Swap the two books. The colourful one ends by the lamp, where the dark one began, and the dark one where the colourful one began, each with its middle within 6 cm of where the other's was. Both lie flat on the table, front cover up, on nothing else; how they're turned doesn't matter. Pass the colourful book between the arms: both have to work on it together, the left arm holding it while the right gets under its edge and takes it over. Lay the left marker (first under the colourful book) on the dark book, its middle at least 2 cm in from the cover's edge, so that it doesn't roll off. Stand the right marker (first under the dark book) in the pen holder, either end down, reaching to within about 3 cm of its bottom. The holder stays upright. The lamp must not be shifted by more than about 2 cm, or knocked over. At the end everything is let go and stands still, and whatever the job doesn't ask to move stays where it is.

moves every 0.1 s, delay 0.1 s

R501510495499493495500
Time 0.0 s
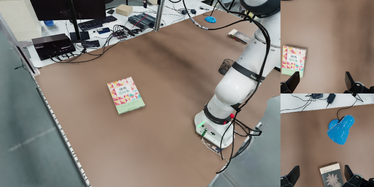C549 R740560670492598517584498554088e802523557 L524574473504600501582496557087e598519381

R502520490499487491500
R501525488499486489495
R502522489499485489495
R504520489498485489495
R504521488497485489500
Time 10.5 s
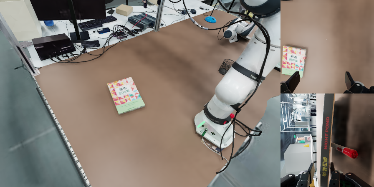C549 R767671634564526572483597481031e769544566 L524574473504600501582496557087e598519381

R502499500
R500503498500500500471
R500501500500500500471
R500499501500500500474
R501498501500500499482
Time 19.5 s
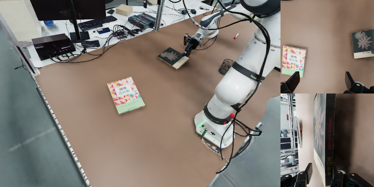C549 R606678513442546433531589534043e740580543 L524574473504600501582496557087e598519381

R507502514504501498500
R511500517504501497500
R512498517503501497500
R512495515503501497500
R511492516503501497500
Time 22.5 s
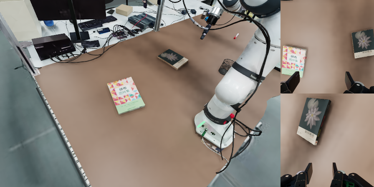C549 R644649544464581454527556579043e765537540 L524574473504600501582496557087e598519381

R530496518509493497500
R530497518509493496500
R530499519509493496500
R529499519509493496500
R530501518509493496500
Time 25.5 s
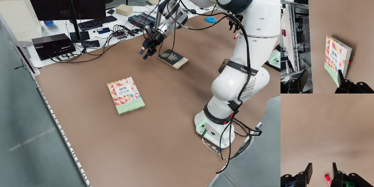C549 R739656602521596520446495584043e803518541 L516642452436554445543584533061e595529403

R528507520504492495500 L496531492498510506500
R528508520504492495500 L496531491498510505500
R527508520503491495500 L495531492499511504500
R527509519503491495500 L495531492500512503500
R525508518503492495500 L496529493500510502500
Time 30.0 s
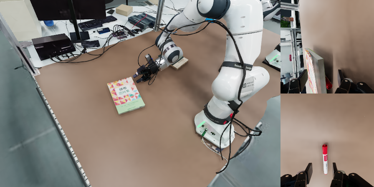C549 R767665620529588536423500564043e805518545 L507679441418545464541589518061e587542417

hold
hold
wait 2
R503512505 L493499496
R507524510500501499500 L485499491
R508533514 L479499489
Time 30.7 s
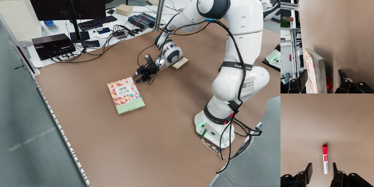C549 R769669622530588536423500564043e802520548 L505678439418545464541589518061e586542416

R506531515 L480500491
R506527513 L482499494
R508527512 L482500494
R505521509 L484502494
R503515507 L487502496
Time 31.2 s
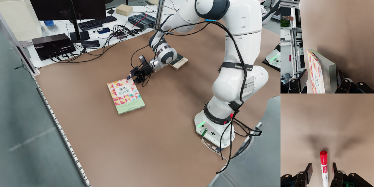C549 R772682628531588536423501564043e790526556 L496678435419546464542589518061e583542414

R501506503 L494498499498500502500
R501503500 L498495501498500504500
R499501500 L500492501497500508491
L500489501496500510491
L499486501495500511486
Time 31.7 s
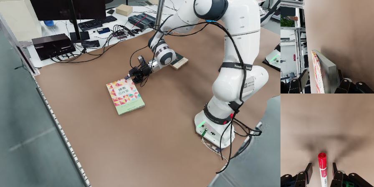C549 R773685629531588536423500564043e787528559 L494676434415537463534593514052e583543416

L498487501496500510493
L498488500497499508494
L499493500498499505500
L498494500499499502493
L497493500500500501494
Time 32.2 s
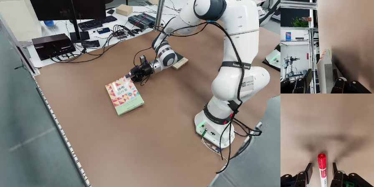C549 R773685629530588536423500564043e787528559 L493671434412526461524597510043e585545419

L497491499500500500495
L498493499
L500497500
L500501501
R500500500500501500460 L500501501499500501462
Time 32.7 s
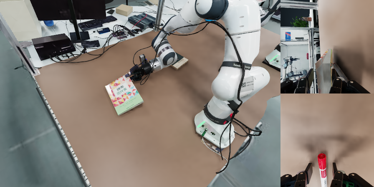C549 R773685629530588536423500564043e787528559 L493670434412527461524596510038e585544418

R500500500500501500460 L500500501499500501462
R500500500500500500461 L499498501500500501465
R501500500500500500470 L499497500500500501471
R501499500500500500479 L499497500500500501471
R500499500500500500485 L499497500499500501471
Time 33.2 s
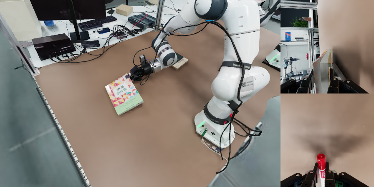C549 R773685629531588536424500565015e787528559 L493670434412526461524596510029e585545419

R500499500500500500485 L499497500
R500499500500500500485 L499498501
hold
hold
hold
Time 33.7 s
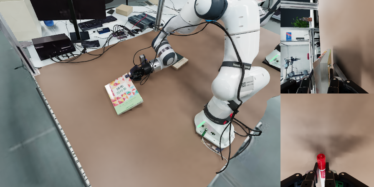C549 R773685629531588536424500565015e789527557 L493670434412525461524597509029e586544418

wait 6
R497487495 L504486502499500503490
R494473491499501500490 L507472504498500506490
R493464487497502501490 L511464507497503508490
R494467487496502501490 L512466508497505507490
R491473485496502501490 L513473510497508507490
R488475483497502500490 L515476514498509508490
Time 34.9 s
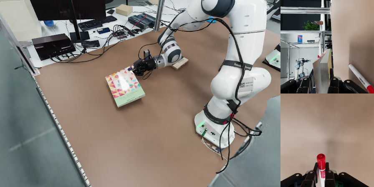C549 R770671624530590531425502567015e800521550 L497656438407513464513599504029e591540417

R484479478496501501490 L521484519499509505490
R482483476495501501490 L523489521499509502490
R481488474494501502490 L522492523500509500490
R479490474495501501490 L521491521500509501490
R479491474495501502490 L522493522500509500490
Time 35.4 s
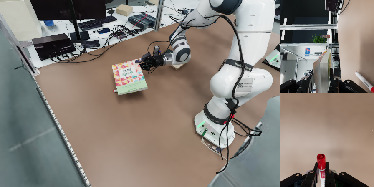C549 R761661612528593523427505568015e808517542 L508649449402507480507600501029e598536415

R479490474494501502490 L523492523500509500490
R479490474493501502490 L522491523501509500490
R479490475493501502490 L522492522500509500490
R478491474493500503490 L523493522500509500490
R479490474493500503490 L523493522500509500490
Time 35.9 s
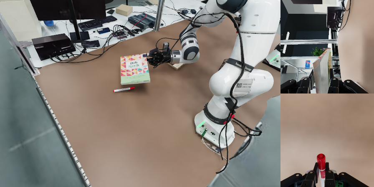C549 R749656598525596512427510568015e810517538 L520646462400507496507600500029e604533413

R480490474493500503490 L523492522500509500490
R479490474493499503490 L523493521500509500490
R480491474492499504490 L524493520500509500490
R480490473492499504490 L525493521500509500490
R480490473492499504490 L525494520500509500490
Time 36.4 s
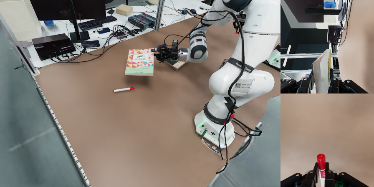C549 R738651582517599497425515564015e812516536 L535642475401507514507600499029e609531410

R480490473492499504490 L525494520500509500490
R481491473491498505490 L525495519500509500490
R481491473491498506490 L526494519500509500490
R481490472491498506490 L527494519500509500490
R482490472491498505490 L527495518500509500490
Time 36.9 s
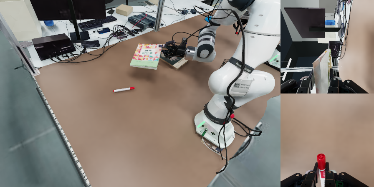C549 R727646567508598482421517559015e814516535 L549640485405506530506600498029e613529408

R482490472491498506490 L527496518500509500490
R482491472491497507490 L527496517500509499490
R483491472491497507490 L527496517500509499490
R483491472491497507490 L528496517500509500490
R483490472491497507490 L528497516500509500490
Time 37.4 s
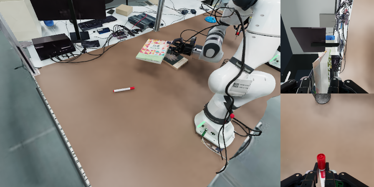C549 R718640552497594466416516551015e815516534 L564638495411507545506600497029e616528406

R483490471491497507490 L529497516500509500490
R484490471491497508490 L528497516500509501490
R483491472490497508490 L529496516500509501490
R484491472490497509490 L529497516501509501490
R483491472491497509490 L529497516501509501490
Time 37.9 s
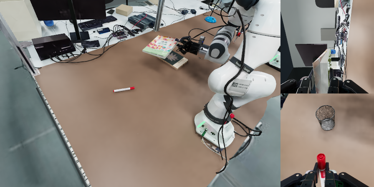C549 R710634536487585449410511543015e815516534 L580636503419505559504600496029e619528406

R483492472491497509490 L528498516501509501490
R483492472491497509490 L529498516501509501490
R490497485495498505490 L517498510501505501490
R491497488496498505490 L514499508501504500490
R489495485495498506490 L514500509500505500490
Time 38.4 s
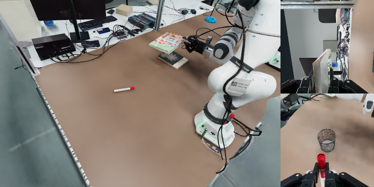C549 R703630524479576438407503536015e814516534 L592635509427503568502600497029e621529407

R488495482494499506490 L519499511500506500490
R493500491497499503490 L511499506500503500490
R497501499 L508500505501502500490
R499502502 L508500505501503501490
R499501502 L510499506501504501490
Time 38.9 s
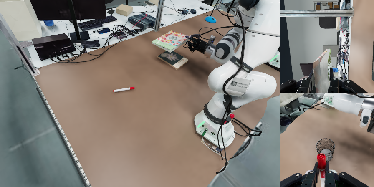C549 R700629519475571434406500535015e813516534 L598635513431503573501600498029e622529407

R499501502 L508499504
R499501502 L506499504500502499490
R499502501 L507499504500502500490
L507500504500503500490
L506499504
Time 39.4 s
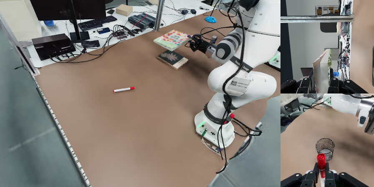C549 R700629519475571434406500535015e812516534 L602635515434502575501600498029e623529408

L504500502
L501500501
L500501500
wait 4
R496500487
R491500473
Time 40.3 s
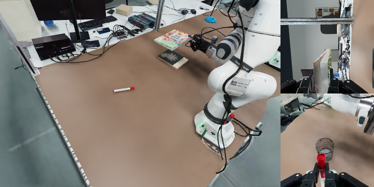C549 R700629518476571434406500535015e812516533 L603635515435502576501600499029e623530408

R487500465
R487501468
R487500471
R487500469
R487500468
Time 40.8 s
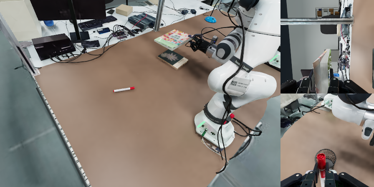C549 R694629501476571434406500534015e808516531 L603635515435502576501600499029e623530408

R487501469
R487500470
R487500469
R488501470500499500490
R489503472
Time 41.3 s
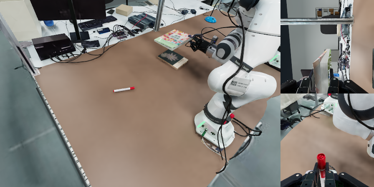C549 R688629484476571434406500534015e802517528 L603635515435502576501600499029e623530408

R491513482
R495522490
R498530498
R499531501
R499530501
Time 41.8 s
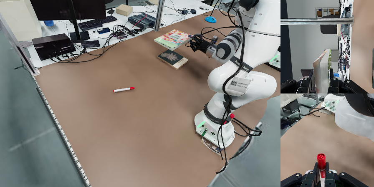C549 R686641480477571434406501533015e794520525 L603635515435502576501600499029e623530408

R499526501
R498518500
R498514500
R499513500
R499513500
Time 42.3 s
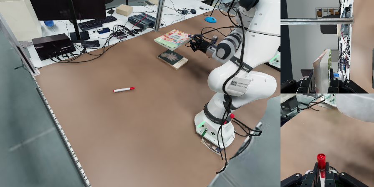C549 R686651480477571434406500533015e786522524 L603635515435502576501600499029e623530408

R499510500
R498506500
R499506500
R499507500
R499507499
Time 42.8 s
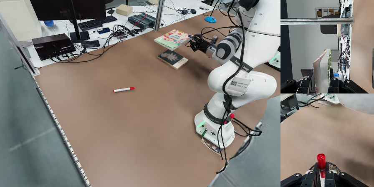C549 R686656481477571434406500533015e783524524 L603635515435502576501600499029e623530408

R498506499
R498503499
hold
R499500500499501500525
R499499500499501500525
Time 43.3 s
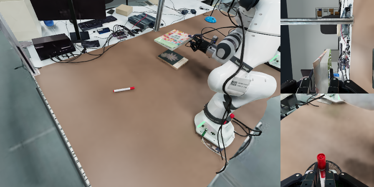C549 R686658480477571434406500534015e781525524 L603635515435502576501600499029e623530408

R500500500500500500525
R500500499500500500516
R500500500500500500508
hold
hold
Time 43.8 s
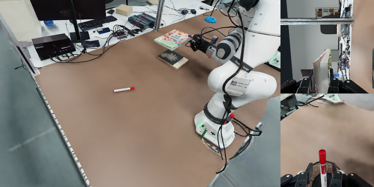C549 R686658480476571434406500534040e782525524 L603635515435502576501600499029e623530408

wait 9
R503488507
R505475514
R507466519
R507468518
R502476518498503497500
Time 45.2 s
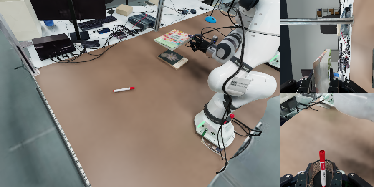C549 R687646487476571434406500534040e790521527 L603635515435502576501600499029e623530408

R496478520495507495500
R489484522492511494500
R485489521491513492500
R480495519490513492512
R477497518490513492512
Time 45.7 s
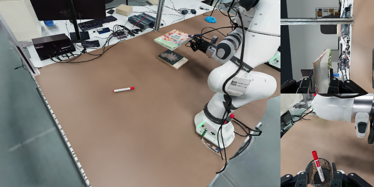C549 R682639497470564430416517551043e792520530 L603635515435502576501600499029e623530408

R476498519489513492511
R477497519489513492500
R477496519489513492500
R477496519489512493500
R476497519488512493505
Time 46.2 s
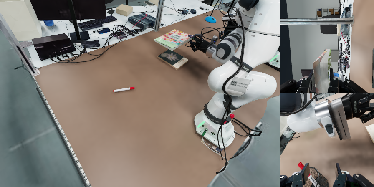C549 R671637507462556426433539563054e784523533 L603635515435502576501600499029e623530408

R475497520488512492505
R476497520488511492506
R476496519487511492500
R476496520487511493500
R475497522487511493500
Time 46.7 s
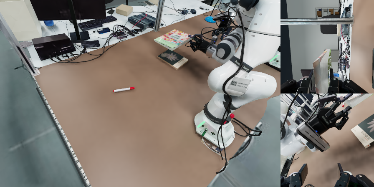C549 R659636518453545424455562564061e776528538 L603635515435502576501600499029e623530408

R474496521486511493500
R474497520486510493500
R475497521486510493500
R474496522486510493500
R473496521485509493500
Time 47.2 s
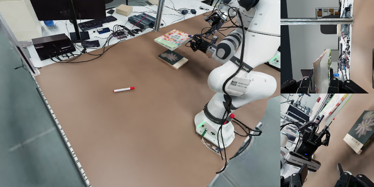C549 R646634529443532425477582552061e768535543 L603635515435502576501600499029e623530408

R472497519485509494500
R469499517485508494500
R468499514485508494500
R465499510484508494500
R465500508484508495500
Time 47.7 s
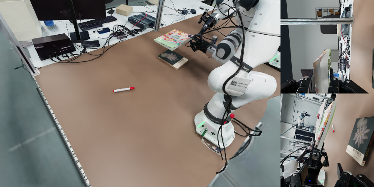C549 R630634538434518428495596529061e760545549 L603635515435502576501600499029e623530408

R479500504491504498500
R481500503492503498500
R480499503490504497500
R477502502490504497500
R487503501495502498500
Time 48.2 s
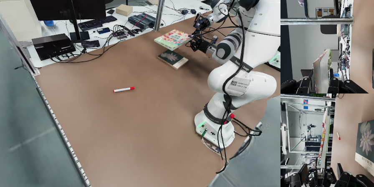C549 R618634540428508431503600509061e754553552 L603635515435502576501600499029e623530408

R490499502
R489497503499501500500
R488501501
R490503500
R491500501499500499500
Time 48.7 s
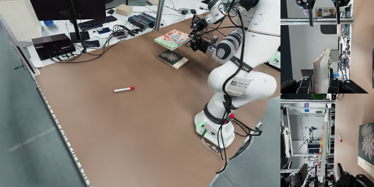C549 R613635541427506432504600505061e751559552 L603635515435502576501600499029e623530408

R492498502
R492501501499500500500
R493502501
R495501500
R498498501
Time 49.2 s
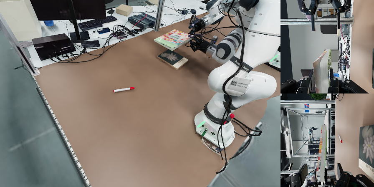C549 R609636541427506431504600504061e749562553 L603635515435502576501600499029e623530408

R499498501
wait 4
R490499491499501499500
R480499482498501498500
R474501476498501498500
R476503480498500498500
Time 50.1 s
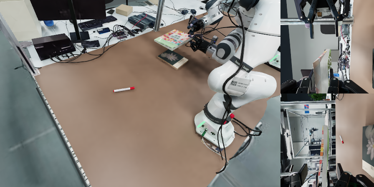C549 R603635534427506432506600502061e747564551 L603634515435502576501600499029e623530408

R485501491
R489500493500500500494
R490501491500500500494
R489502489500500499495
R491503492
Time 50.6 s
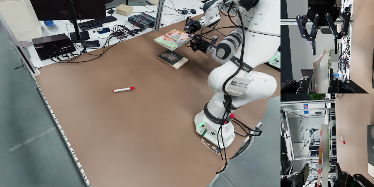C549 R596635529427506432507600500055e744570548 L603634515435502576501600499029e623530408

R494501496
R495501496
R494501495
R494502494
R494501495
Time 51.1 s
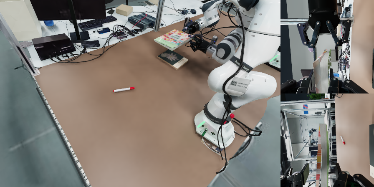C549 R594635527427506432508600500055e743573547 L603634515435502576501600499029e623530408

R496501497
R498501499
hold
R500501500500500500460
R500501500500500500460
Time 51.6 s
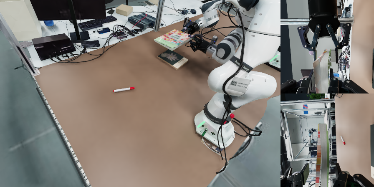C549 R592635526427506432508600500052e742574546 L603634515435502576501600499029e623530408

R500501500500500500460
R500500500500500501460
R500500500500500501467
R500500500500500500476
R500500500500500500476
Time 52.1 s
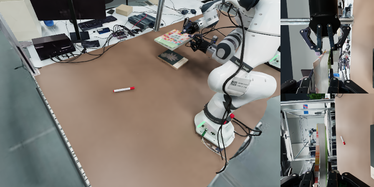C549 R592636526427505432507600500024e742574546 L603634515435502576501600499029e623529408

R500500500500500500476
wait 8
L501500500500500500521
L500500500500500500521
L500500500500500500521
R499498499 L500501500499500500515
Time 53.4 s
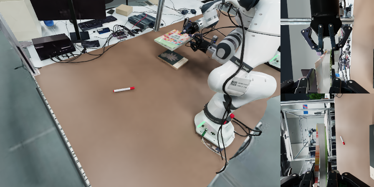C549 R593637526427506432508600501024e742574546 L603634515435501576501600499044e623529408

R499496499 L500502500499500500506
R500497499
hold
hold
hold
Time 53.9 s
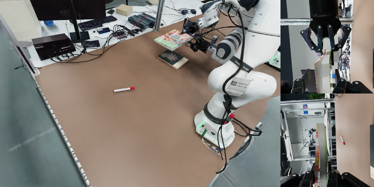C549 R592636526427506432507600500024e742574546 L603634515435502576501600498051e623529407

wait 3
L509500490
L518500479
L525498472
L523497472
R512500508 L501498476499492498500
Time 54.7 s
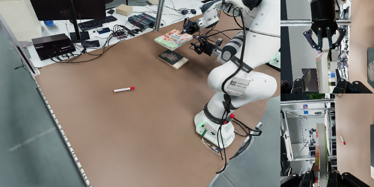C549 R592636526427506432507600500024e743572547 L611635506435502576501600498051e625528404

R525500514501501500490 L483497477496485496500
R535499519502502500490 L476496479495482495500
R534498517 L479497478495483494500
R531500513501501499490 L479498476496483494500
R530501515501502500490 L480498477496483494500
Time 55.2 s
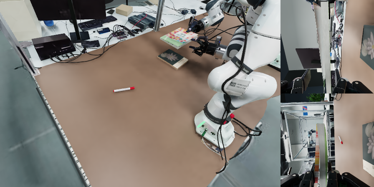C549 R607636534425507434508600502024e750560550 L600634494416514553512599492051e625525399

R532500517 L478497478496483493500
R532498516501502500490 L478499478496483493500
R532500515 L477500479497483492500
R531500515501501499490 L477501480497483492500
R532500516501501500490 L476501481498483492500
